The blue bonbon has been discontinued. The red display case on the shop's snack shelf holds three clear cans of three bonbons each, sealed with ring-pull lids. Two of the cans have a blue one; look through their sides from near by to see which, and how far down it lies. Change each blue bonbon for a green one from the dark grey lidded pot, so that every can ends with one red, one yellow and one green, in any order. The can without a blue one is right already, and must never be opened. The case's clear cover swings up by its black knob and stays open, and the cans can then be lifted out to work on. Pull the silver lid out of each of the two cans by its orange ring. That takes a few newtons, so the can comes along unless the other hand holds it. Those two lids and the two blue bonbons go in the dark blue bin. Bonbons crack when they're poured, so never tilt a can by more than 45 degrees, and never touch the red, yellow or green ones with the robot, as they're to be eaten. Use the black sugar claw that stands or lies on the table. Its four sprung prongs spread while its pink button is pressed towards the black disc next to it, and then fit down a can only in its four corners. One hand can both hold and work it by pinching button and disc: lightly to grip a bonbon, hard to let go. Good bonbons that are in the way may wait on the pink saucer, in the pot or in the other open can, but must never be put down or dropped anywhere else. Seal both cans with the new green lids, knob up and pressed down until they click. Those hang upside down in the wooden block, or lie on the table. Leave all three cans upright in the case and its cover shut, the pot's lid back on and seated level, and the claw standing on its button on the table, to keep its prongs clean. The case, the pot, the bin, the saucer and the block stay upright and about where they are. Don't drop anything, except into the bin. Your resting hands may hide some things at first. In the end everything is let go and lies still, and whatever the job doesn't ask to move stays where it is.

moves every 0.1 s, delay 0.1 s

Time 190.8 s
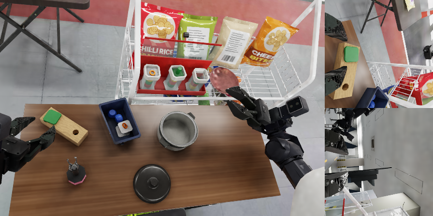C559 R579624333409460510508506599037e645623247 L457667317526558577595500468055e424569207

L501497503
L501497503
L501497503
L501498502
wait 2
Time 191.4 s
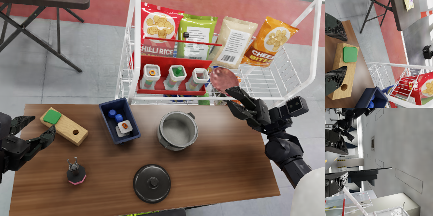C559 R579624333409460510508506599037e645623247 L457667318526558577595500467055e424569207

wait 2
L502505507500501500500
L504510512
L504509512
L503508509
L501507508
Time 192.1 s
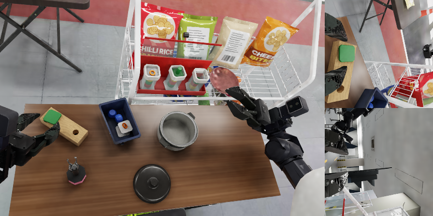C559 R579624333409460510508506599037e645623247 L459670322527558577594500467055e425574209

L501507507
L501505506
L501505505
L501505505500501500500
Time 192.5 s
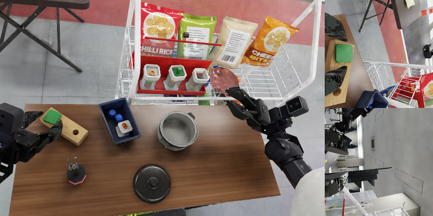C559 R579624333409460510508506599037e645623247 L460672324527558577594500467055e426577211

L501505505
L500503504
L500502502
hold
